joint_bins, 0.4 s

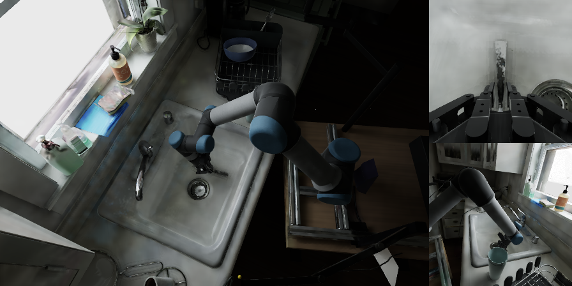R joints -195 -43 93 -110 -92 177, 538 -9 -149, -49 10 -86, 20 98 0, 16. Camera 475 498 1142, 3 -45 -89, -100 -8 0

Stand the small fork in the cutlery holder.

125 99 124 157 123 133 0
